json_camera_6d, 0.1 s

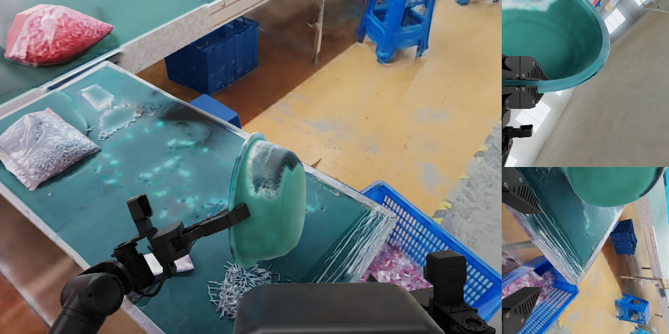R 290 214 811, -13 -18 98, 99 -12 11, 108. L -18 86 777, 91 -40 -4, 1 11 -99, 6. Camera 862, -2 -67 -74
{"right": {"position": [0.290, 0.214, 0.811], "rotation": [-0.094, -0.978, -0.188, 0.988, -0.116, 0.107], "gripper": 0.108}, "left": {"position": [-0.018, 0.086, 0.777], "rotation": [-0.406, -0.907, -0.109, 0.012, 0.114, -0.993], "gripper": 0.006}}

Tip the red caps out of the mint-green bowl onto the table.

{"right": {"position": [0.290, 0.214, 0.811], "rotation": [-0.094, -0.978, -0.188, 0.988, -0.116, 0.107], "gripper": 0.108}, "left": {"position": [-0.018, 0.085, 0.774], "rotation": [-0.434, -0.897, -0.081, -0.016, 0.098, -0.995], "gripper": 0.000}}
